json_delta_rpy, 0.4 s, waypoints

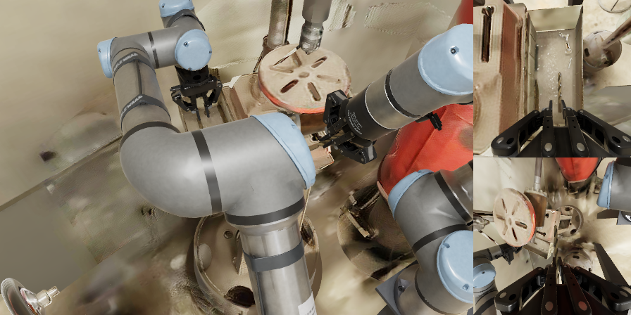R 287 -129 315, 43 9 -90, -90 5 -42, 9. L 667 -62 62, -19 -4 -98, 23 97 -8, 22. Camera -23 254 907, 50 -31 -81, -52 -85 0

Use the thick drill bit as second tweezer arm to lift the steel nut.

{"right": {"position": {"x": 0.2, "y": 0.3, "z": 0.4}, "rotation": {"roll": 0.2, "pitch": 0.0, "yaw": -0.2}, "grip": 0.00}, "left": {"position": {"x": -6.1, "y": 5.7, "z": -47.2}, "rotation": {"roll": 13.8, "pitch": -3.7, "yaw": -1.0}}}
